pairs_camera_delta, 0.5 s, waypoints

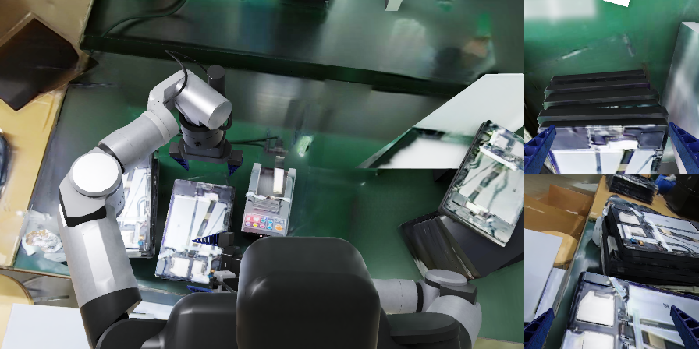R -157 205 1075, -94 -10 31, 11 -99 0, 103. L -130 -13 1158, -1 44 90, 99 13 -5, 103. Camera 1242, 0 -31 -95

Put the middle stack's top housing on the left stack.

R: position x=-1 y=+9 z=+39 rotation rx=+0.1 ry=+0.9 rz=+0.3 | L: position x=-3 y=+15 z=+37 rotation rx=-0.2 ry=-0.1 rz=+0.2
